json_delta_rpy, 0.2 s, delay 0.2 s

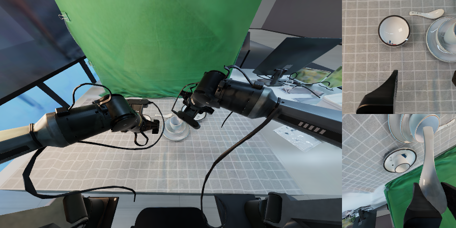R 348 -79 238, 62 -6 -78, 45 84 30, 38. L 264 136 177, 44 -1 -90, -3 -100 -1, 92. Camera 23 23 527, 68 -1 -73, 1 -100 2

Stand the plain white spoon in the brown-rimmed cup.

{"right": {"position": {"x": 0.6, "y": 2.0, "z": -7.1}, "rotation": {"roll": -0.6, "pitch": -0.3, "yaw": 0.6}, "grip": 0.22}, "left": {"position": {"x": -0.2, "y": 0.4, "z": -0.1}, "grip": 0.94}}
